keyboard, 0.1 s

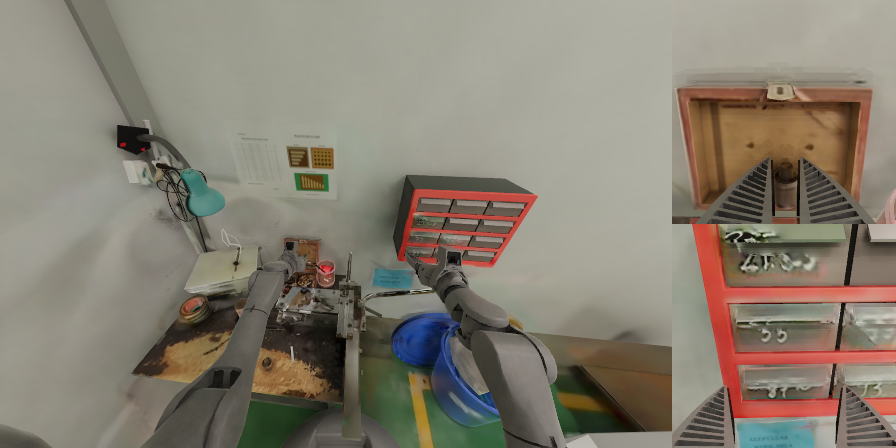R 315 465 507, 12 34 93, 99 0 -13, 99. L -164 634 688, 8 53 84, 100 0 -10, 23. Base. Camera 757, 0 54 84, 100 -1 0

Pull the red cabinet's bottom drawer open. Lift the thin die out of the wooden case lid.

R> d1 f2 w6 L> f3 w6
